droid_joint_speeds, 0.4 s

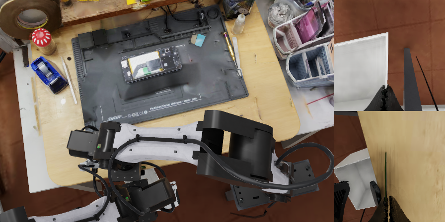R joints 67 114 79 -54 -4 -11, 130 101 28, -6 3 -100, 97 -21 -6, 5. L joints -79 73 15 -23 -7 11, 47 86 -40, 13 -13 -98, -99 -1 -13, 2. Camera -3 -2 868, 29 -2 -96, -23 -97 -5

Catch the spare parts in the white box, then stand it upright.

[-0.13, -0.12, 0.09, -0.23, 0.05, -0.17, 1.00, 0.00, 0.00, 0.00, 0.00, 0.00, 0.00, 0.99]
